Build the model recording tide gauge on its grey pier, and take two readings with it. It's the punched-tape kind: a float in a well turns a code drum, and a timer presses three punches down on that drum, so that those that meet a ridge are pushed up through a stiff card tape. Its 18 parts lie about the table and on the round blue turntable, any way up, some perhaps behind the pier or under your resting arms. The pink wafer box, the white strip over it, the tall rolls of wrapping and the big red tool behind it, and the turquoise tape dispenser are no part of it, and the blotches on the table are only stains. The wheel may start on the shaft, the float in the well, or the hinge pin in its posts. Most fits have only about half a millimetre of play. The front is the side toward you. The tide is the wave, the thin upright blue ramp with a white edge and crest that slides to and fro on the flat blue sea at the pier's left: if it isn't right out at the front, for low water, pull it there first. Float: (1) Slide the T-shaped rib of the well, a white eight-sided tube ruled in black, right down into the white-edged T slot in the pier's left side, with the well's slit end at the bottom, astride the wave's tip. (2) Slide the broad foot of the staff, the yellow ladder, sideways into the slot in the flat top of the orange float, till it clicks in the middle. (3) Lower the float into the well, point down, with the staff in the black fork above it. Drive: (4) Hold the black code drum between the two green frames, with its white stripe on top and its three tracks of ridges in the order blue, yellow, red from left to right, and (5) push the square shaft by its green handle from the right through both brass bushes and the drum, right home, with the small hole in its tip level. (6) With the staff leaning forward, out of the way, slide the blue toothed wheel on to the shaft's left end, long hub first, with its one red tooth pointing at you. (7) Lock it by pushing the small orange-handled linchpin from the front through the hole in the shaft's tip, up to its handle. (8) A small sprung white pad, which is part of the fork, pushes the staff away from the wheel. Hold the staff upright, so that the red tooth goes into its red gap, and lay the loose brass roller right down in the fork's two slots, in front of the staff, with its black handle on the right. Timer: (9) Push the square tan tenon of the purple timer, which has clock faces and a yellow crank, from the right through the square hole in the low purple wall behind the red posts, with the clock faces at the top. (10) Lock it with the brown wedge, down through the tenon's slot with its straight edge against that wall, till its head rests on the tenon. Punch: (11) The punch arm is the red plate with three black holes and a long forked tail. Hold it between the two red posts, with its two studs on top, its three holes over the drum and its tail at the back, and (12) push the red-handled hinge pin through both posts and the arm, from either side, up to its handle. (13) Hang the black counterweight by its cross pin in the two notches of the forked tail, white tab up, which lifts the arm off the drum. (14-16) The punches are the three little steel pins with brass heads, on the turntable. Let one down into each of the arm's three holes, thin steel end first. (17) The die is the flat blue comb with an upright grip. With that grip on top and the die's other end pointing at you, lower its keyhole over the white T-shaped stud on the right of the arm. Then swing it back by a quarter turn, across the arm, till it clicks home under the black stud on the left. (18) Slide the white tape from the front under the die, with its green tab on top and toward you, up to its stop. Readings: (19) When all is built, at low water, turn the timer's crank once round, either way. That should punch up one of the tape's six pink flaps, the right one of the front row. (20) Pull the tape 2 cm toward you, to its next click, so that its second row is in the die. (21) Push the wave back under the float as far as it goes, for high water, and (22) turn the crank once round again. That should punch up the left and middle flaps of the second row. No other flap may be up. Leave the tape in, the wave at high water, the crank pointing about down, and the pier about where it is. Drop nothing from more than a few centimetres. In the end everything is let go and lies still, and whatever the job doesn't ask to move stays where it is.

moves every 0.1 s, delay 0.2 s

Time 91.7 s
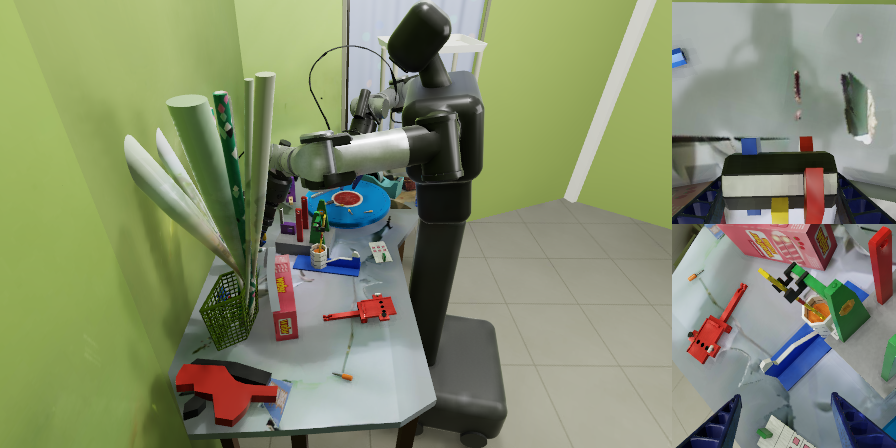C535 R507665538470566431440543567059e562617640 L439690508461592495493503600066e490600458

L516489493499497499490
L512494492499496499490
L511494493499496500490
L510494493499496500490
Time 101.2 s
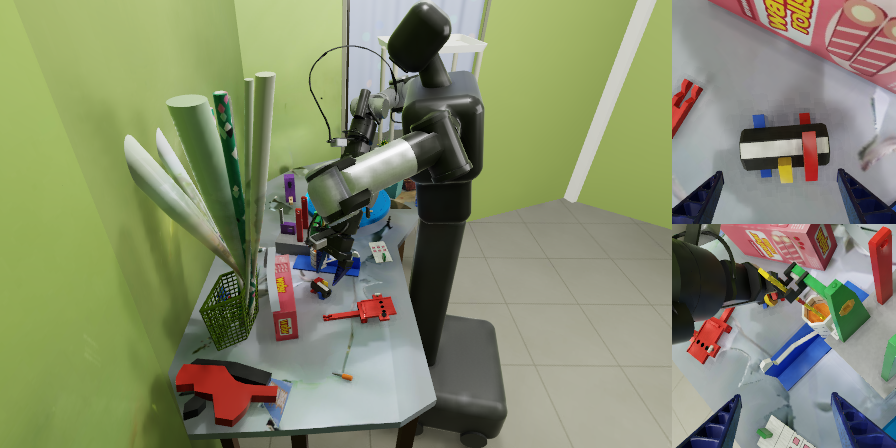C535 R507665538470566431440543567059e562617640 L489708479466589468441506580076e496613445

L498486501499515491488
L497488501500515492493
L498489501500516492500
L498490500500516492500
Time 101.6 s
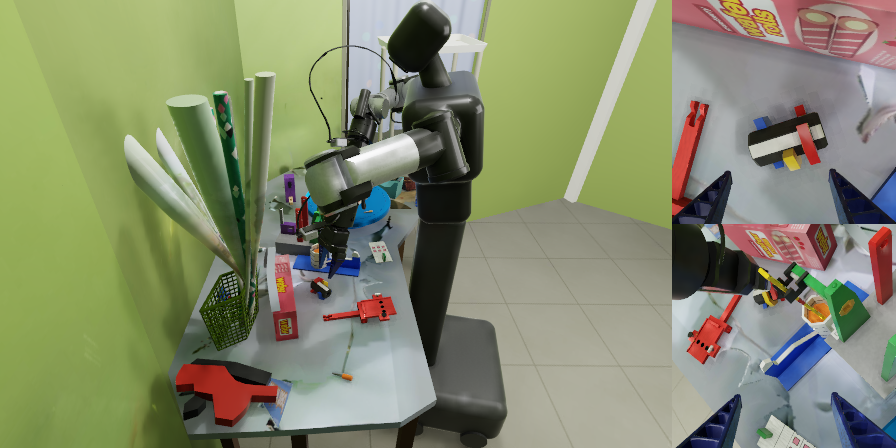C535 R507665538470566431440543567059e562617640 L489703479472592474463515592064e495604441

L498492501500516492500
L498494500500515492500
L498495499500515493500
L498496498501516493500
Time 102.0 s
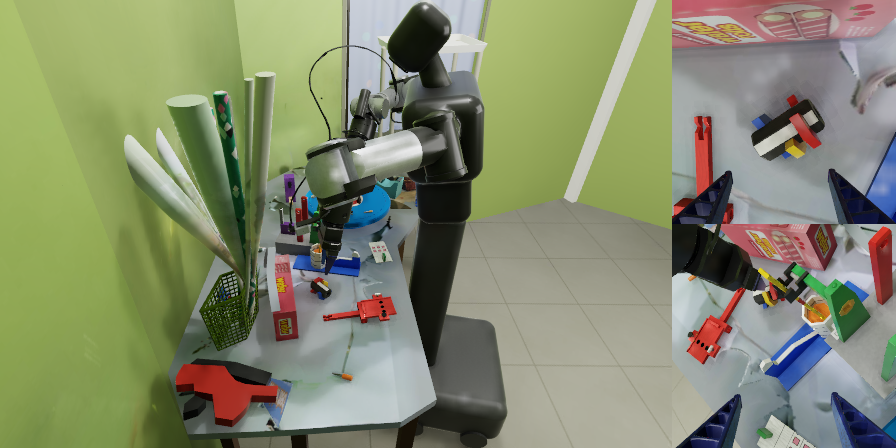C535 R507665538470566431440543567059e562617640 L489700479479596480489518598064e496598437

L498498499501516493500
L497499499501515494500
L498500499501516494500
L498502498501516494500
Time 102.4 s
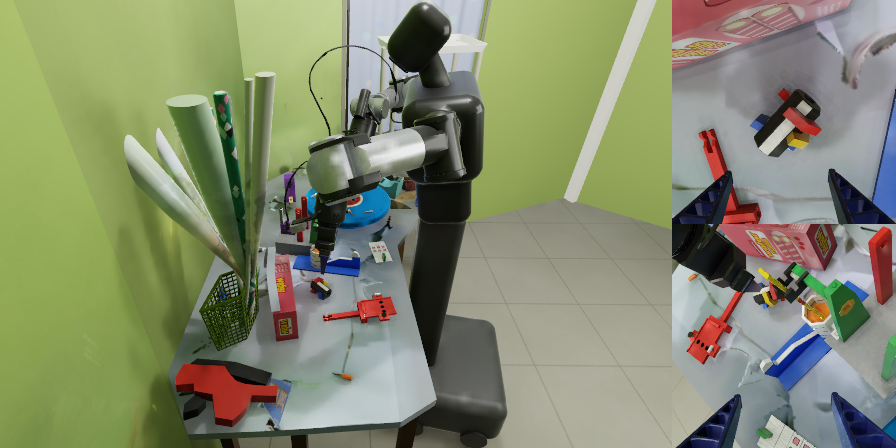C535 R507665538470566431440543567059e562617640 L489699479484598486516517597064e498595435

L498504499502516494500
L498505499502516494500
L498506498502515495500
L498504498501508497500
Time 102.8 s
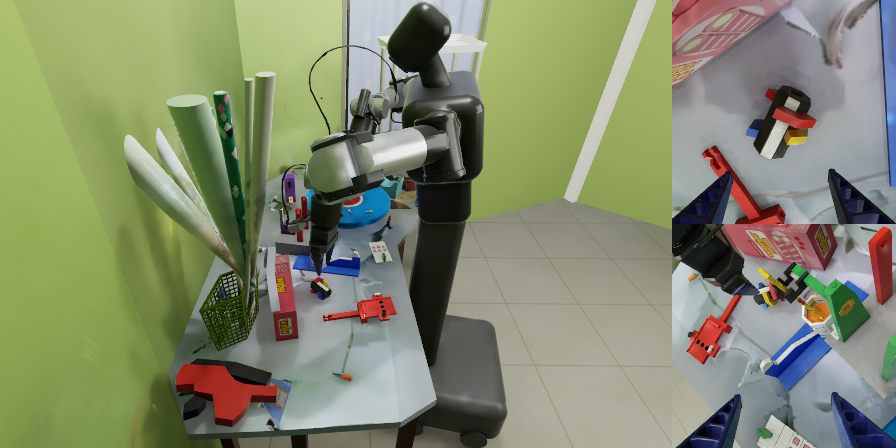C535 R507665538470566431440543567059e562617640 L488701479491599491543512590064e499593433

L500504498501506498500
L500505500502508497500
L500506498501508497500
L499505498501507498500e503506496
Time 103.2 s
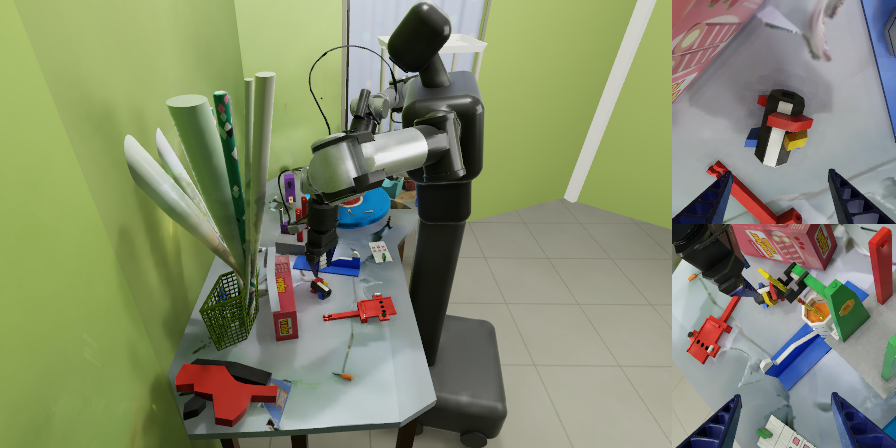C535 R507665538470566431440543567059e562617640 L488703478494600495555507583064e499594432

L501505499501505498500e503507496
L500504500501504498500
L500503500501504498500
L500503501501503499500
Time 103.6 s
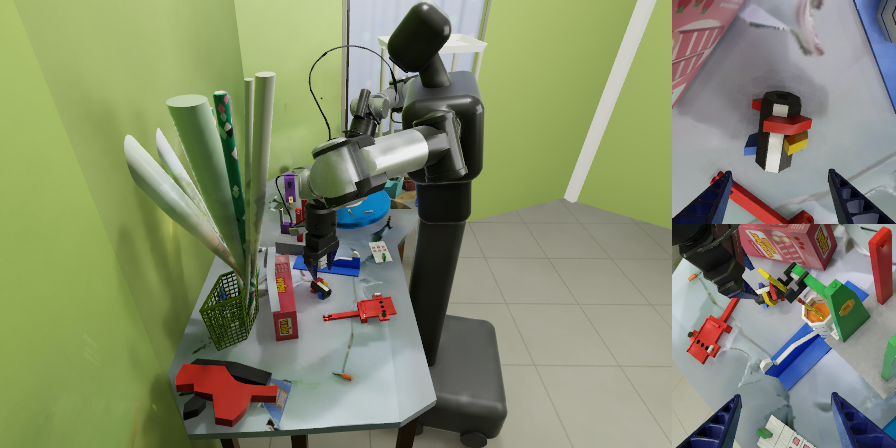C535 R507665538470566431440543567059e562617640 L488705478497600497563505577064e500595431

L500503501501503499500
L500503500501504499500
L501503500501503499500
L502503500
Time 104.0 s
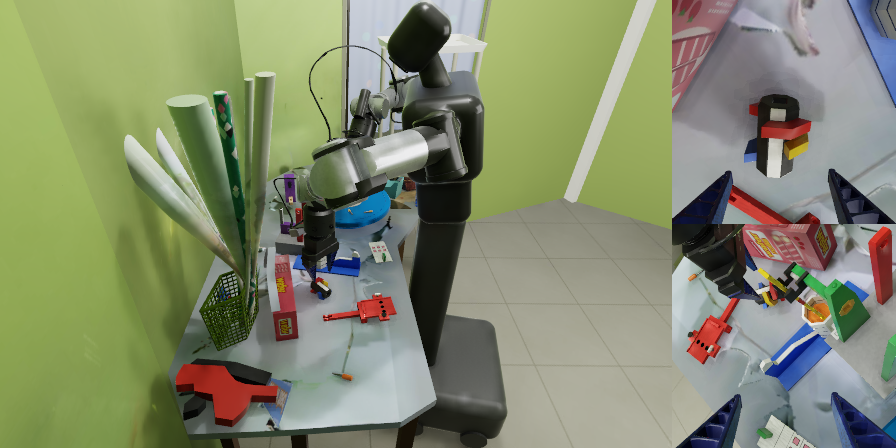C535 R507665538470566431440543567059e562617640 L487706478498600498567503574064e500596431

L501503500500502499500
L501503500500503499500
L501503500501503499500
L501503500501503498500
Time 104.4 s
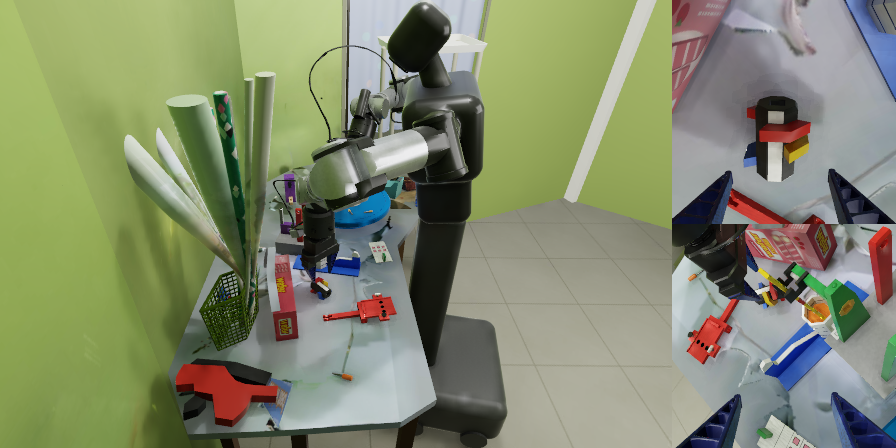C535 R507665538470566431440543567059e562617640 L487707478498600499570502571064e500596431

L501503499501502499500
L500503500
hold
hold
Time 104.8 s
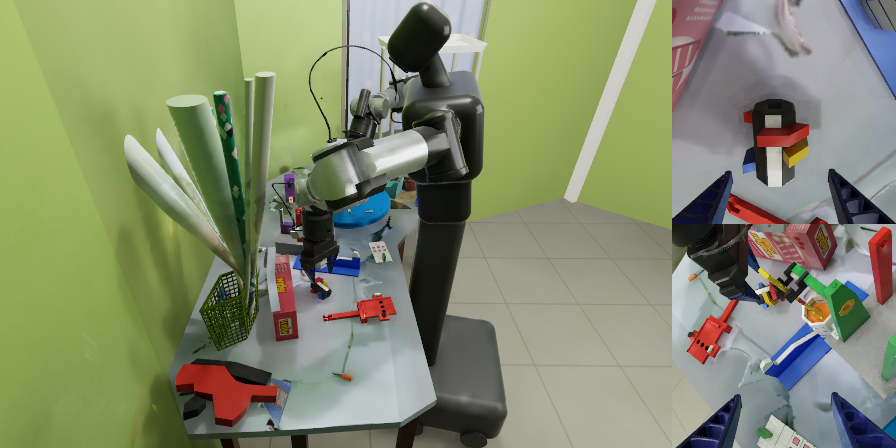C535 R507665538470566431440543567059e562617640 L487708478500600500572500569064e500597431

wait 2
L500504500500501499500
L500508500
L501512500
L501514500
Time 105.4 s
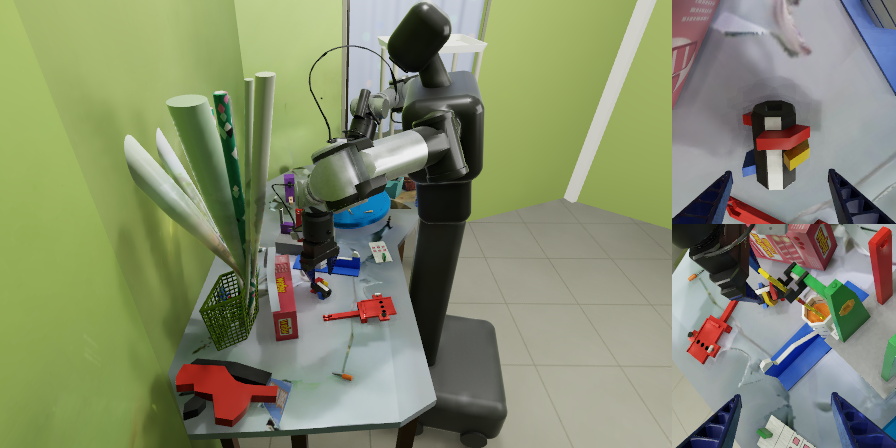C535 R507665538470566431440543567059e562617640 L487710478500600500573500568064e500598431

L501511499
L500510499
L500512500
L501512500e502512500
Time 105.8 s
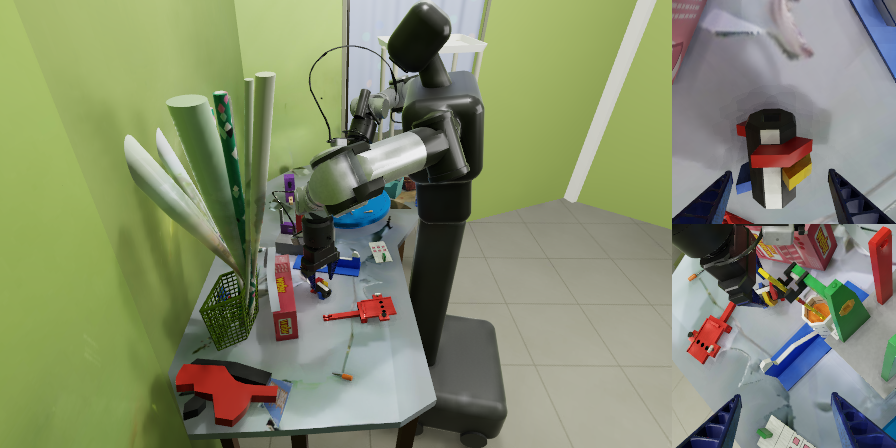C535 R507665538470566431440543567059e562617640 L487715478500600500573500568064e500601432

L501510500e502511499
L500506501
L499504501
L499502501
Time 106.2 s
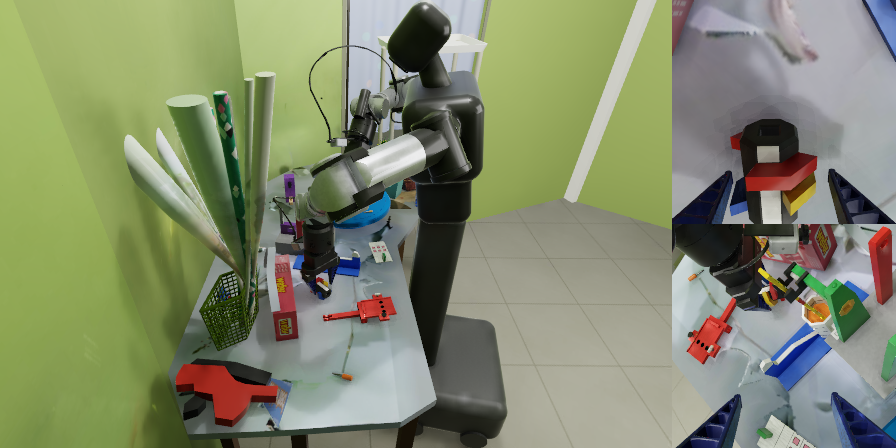C535 R507665538470566431440543567059e562617640 L488719478501600500573500568064e500605433

hold
L500500501500500500460
L500500501500500500460
L499500501500500500460
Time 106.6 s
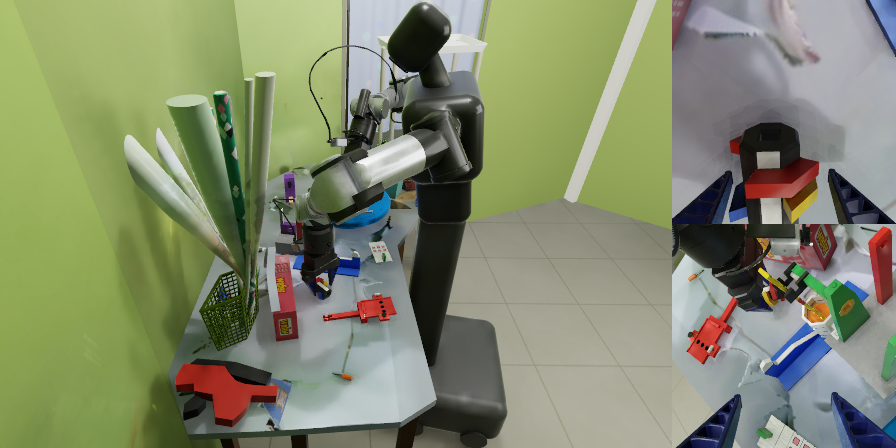C535 R507665538470566431440543567059e562617640 L488720478501600500573500568050e500605433

L499500500500500500460
L500500500500500500460
L500500500500500500460
L500491500
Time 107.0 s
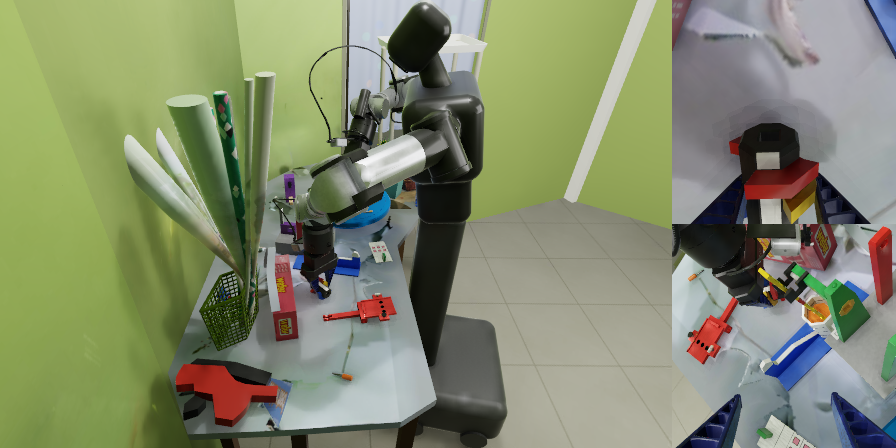C535 R507665538470566431440543567059e562617640 L488720478501600500573500568042e500605433

L500482500
L499470501
L499463501
L499461502
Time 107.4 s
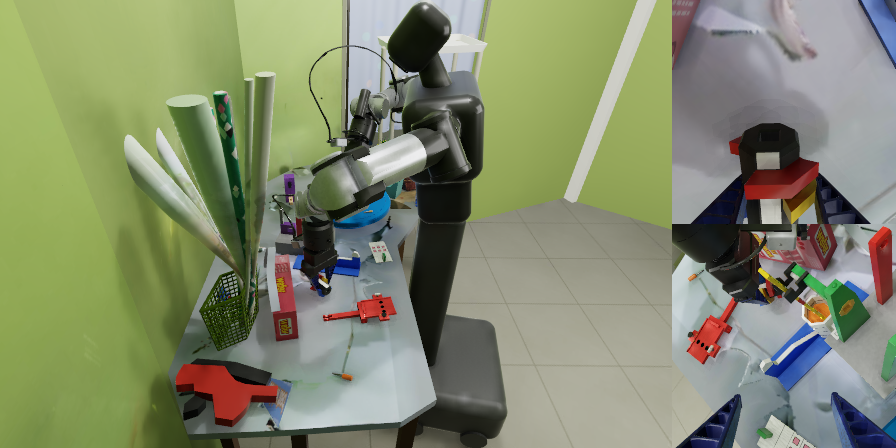C535 R507665538470566431440543567059e562617640 L488711477501600500573500569042e501600431

L499462502
L499478501
L499493501
hold
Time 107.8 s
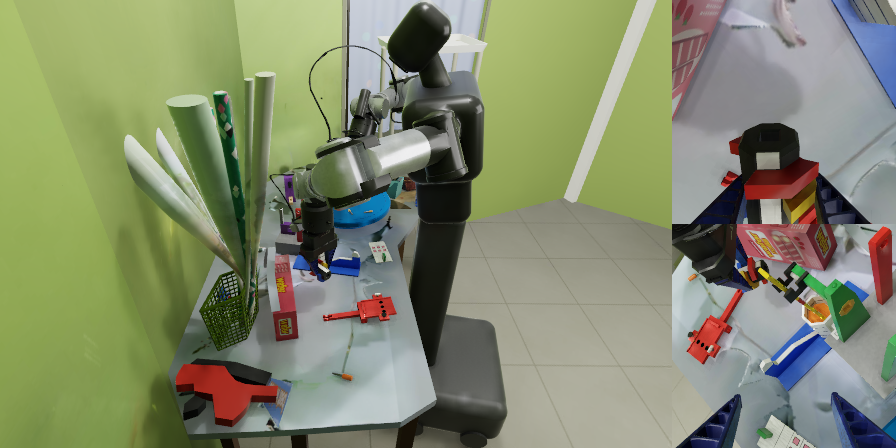C535 R507665538470566431440543567059e562617640 L487700478500600500573500568042e502594429

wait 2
R500500501500501499500e500500500
R497501504500504498500e501500500
R494503508500507495500e502501500
R492506512499510493500e504502500
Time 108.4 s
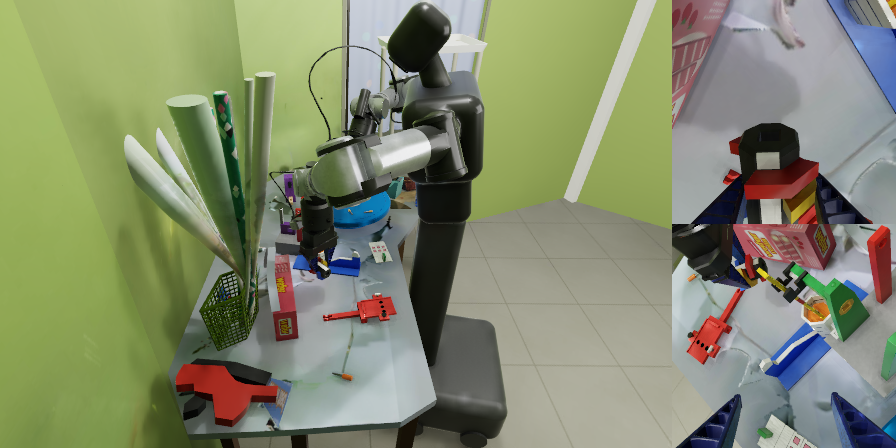C535 R506665538469566432442544569059e563618640 L487700478500600500573500568042e502593428

R489507516498514491500e506503500
R488508520498517489500e507504500
R486510525498520487500e508504500
R486511528498523485500e509505500
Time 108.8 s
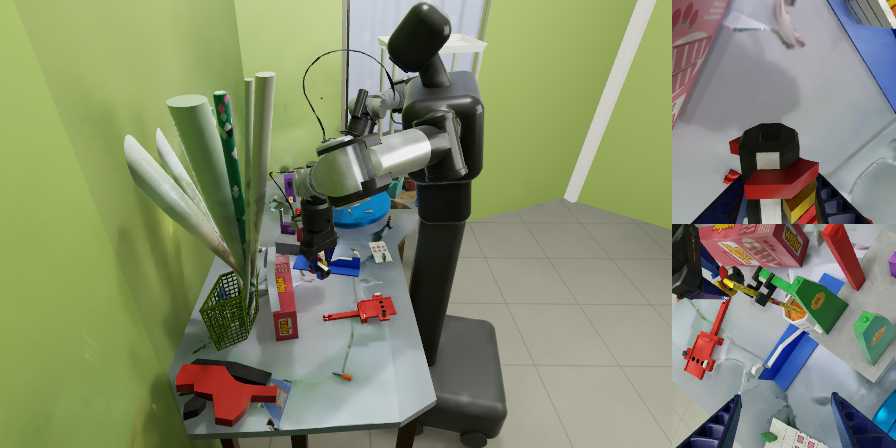C535 R502668544465569437462552577059e565619640 L487700478500600500573500568042e502593428

R486513531497525484500e510505500
R486513534496527484500e512505500
R488515538496529483500e513505500
R490515540495531482500e514505500
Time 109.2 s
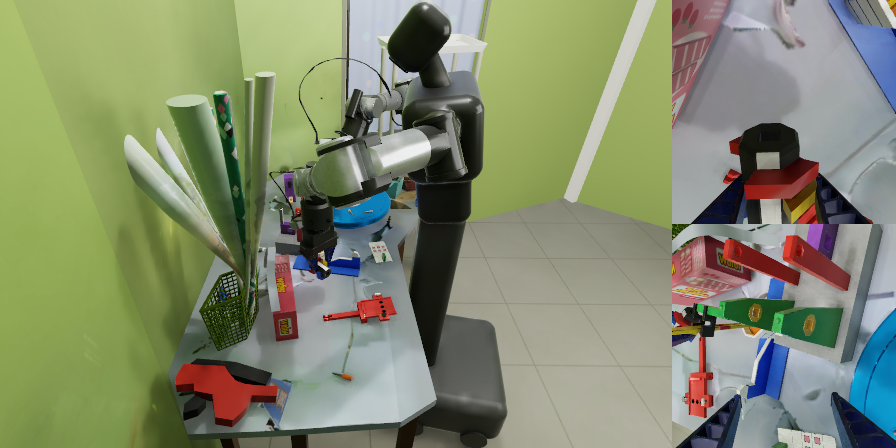C535 R497673557461575447505559580059e569620640 L488700478500600500573500568042e502593428

R492516542494533482500e514505500
R496516544494534482500e515504500
R499517546494534482500e515504499
R501516547494535482500e515504499
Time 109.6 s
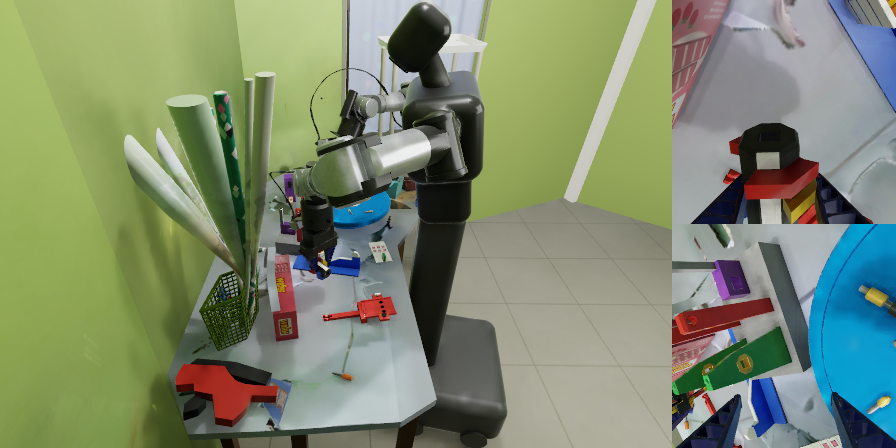C535 R494680576460583461561556556059e575622640 L488700478500600500573500568042e502593428

R505516547494535482500e514503499
R508515546494535483500e515502499
R511515545494535484500e516502499
R513514544494534485500e516502499
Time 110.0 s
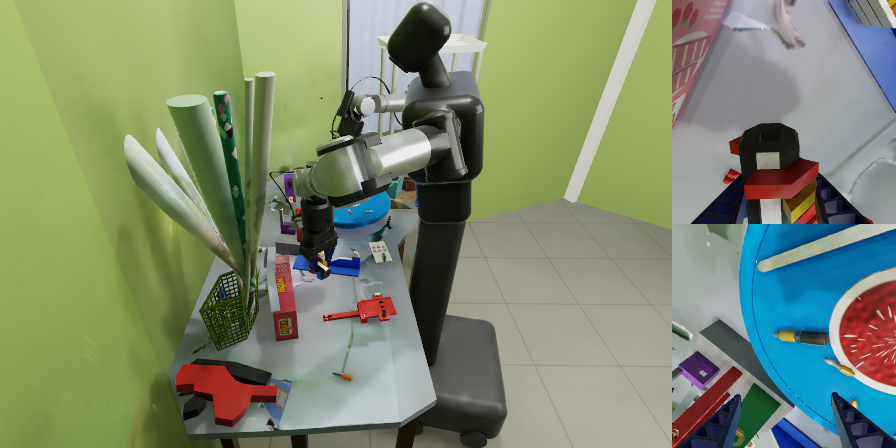C535 R496686593464589472590541516059e581624639 L488700478500600500573500568042e502593428

R515513542495533486500e515501499
R517512539495532487500e514501499
R518511537496530488500e513500498
R519510534496527489500e512500499
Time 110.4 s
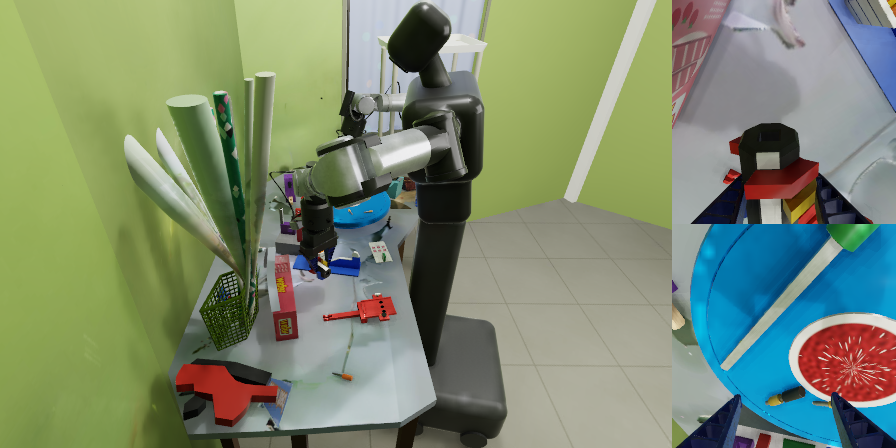C535 R502691610472594480592521468059e586624639 L488700478500600500573500568042e502593428

R518508530497525490500e511500499
R517507525497522491500e509500499
R514505521498518493500e508500499
R512504517498515495500e507499499
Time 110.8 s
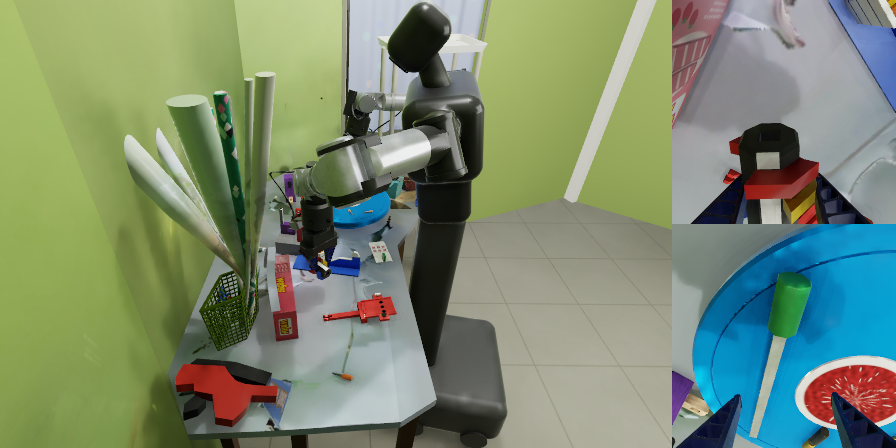C535 R510694623480597485574505433059e591624638 L488700478501600500573500568042e502593428

R509503513499511497500e506499499
R506502508499507498500e504500499
R503501503e501500500
hold
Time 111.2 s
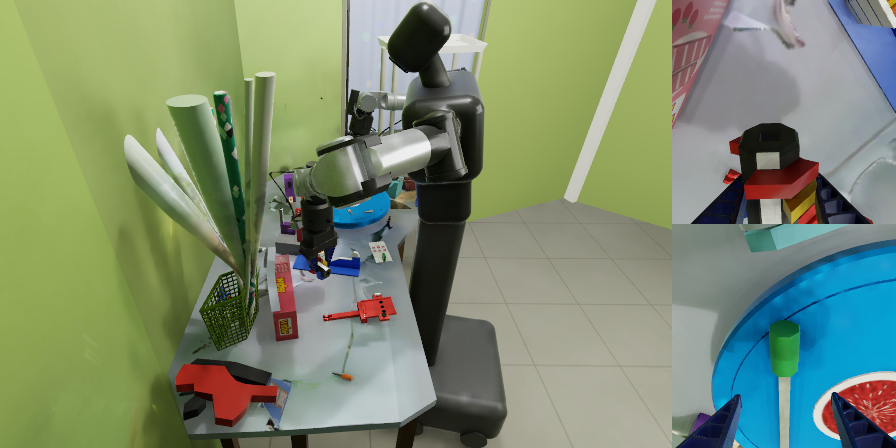C535 R512695627482597485565501424059e593624638 L488700478501600500573500568042e502593428

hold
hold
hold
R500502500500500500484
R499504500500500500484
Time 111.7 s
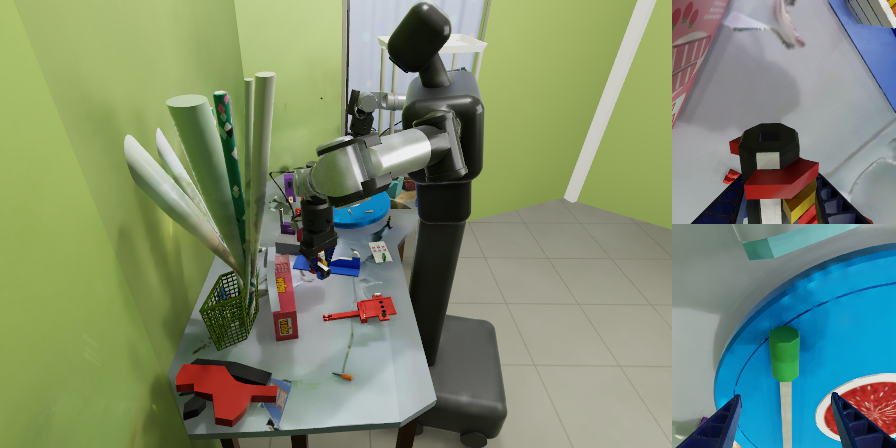C535 R513696628482597485564500423059e593624638 L488700478501600500573500568042e502593428

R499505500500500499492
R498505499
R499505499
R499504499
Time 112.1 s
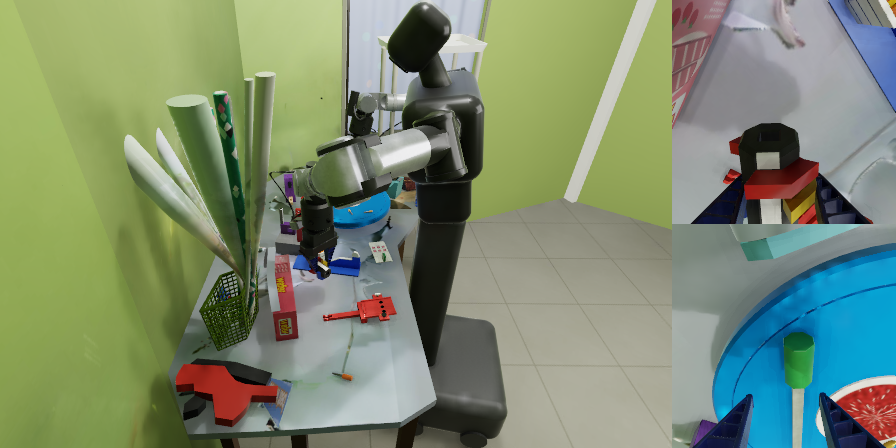C535 R512697627483597485564500423044e593624638 L488700478501600500573500568042e502593428

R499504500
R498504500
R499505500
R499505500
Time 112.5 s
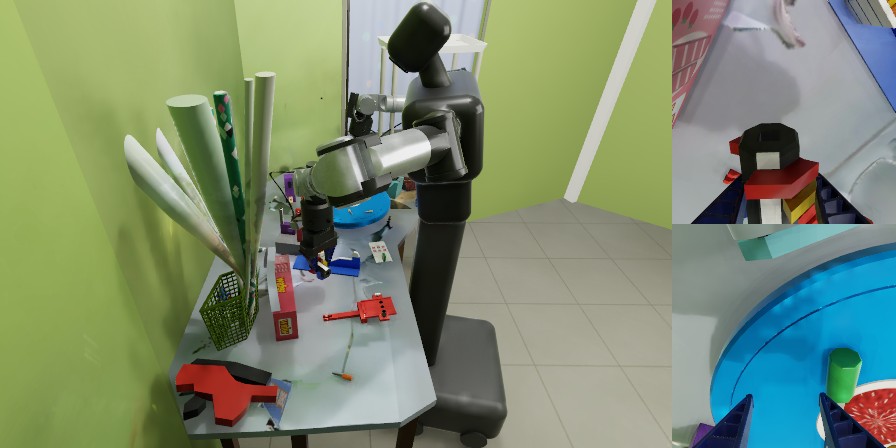C535 R512699627483597485564500423044e592625637 L488700478501600500573500568042e502593428

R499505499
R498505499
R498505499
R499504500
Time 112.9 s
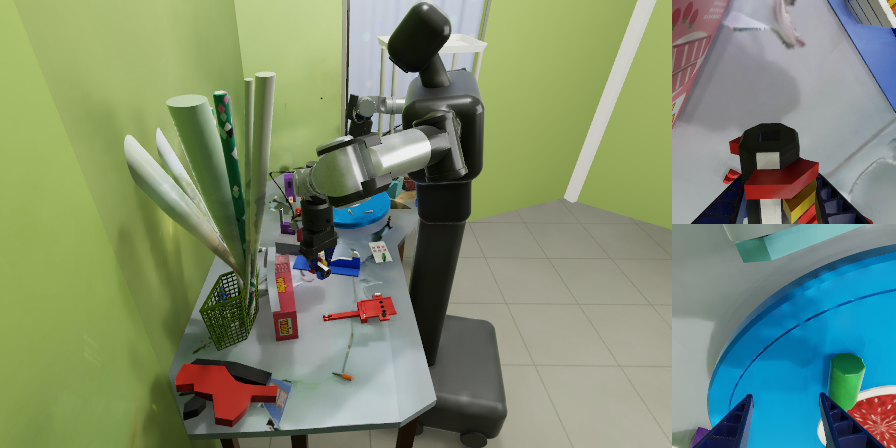C535 R512701627483597485564500423044e592626637 L488700478501600500573500568042e502593428

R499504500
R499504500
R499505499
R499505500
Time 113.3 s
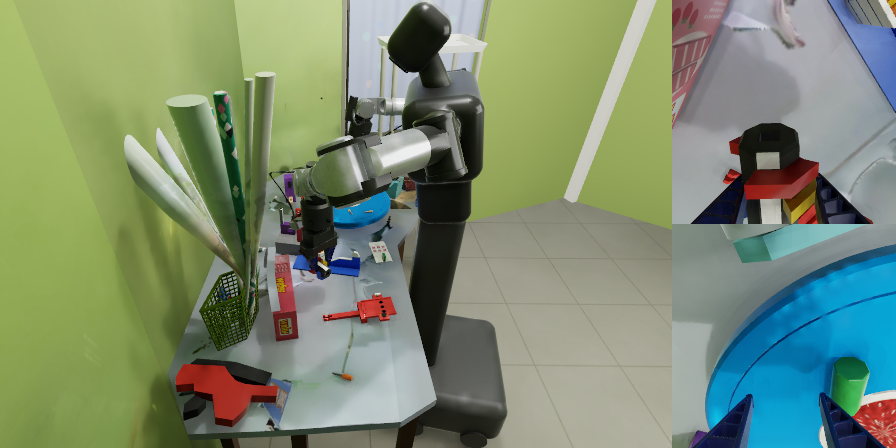C535 R512702627483597485564500423044e591627637 L488700478501600500573500568042e502593428

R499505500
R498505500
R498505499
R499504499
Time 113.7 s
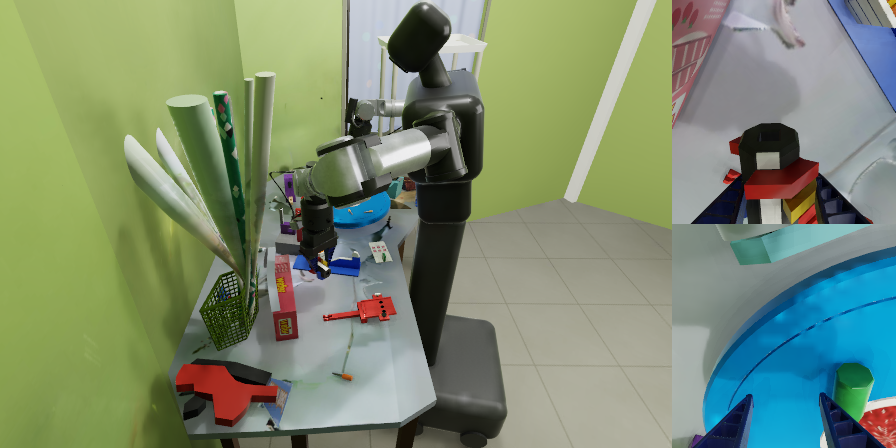C535 R511704626483597485564500423044e591628636 L488700478501600500573500568042e502593428

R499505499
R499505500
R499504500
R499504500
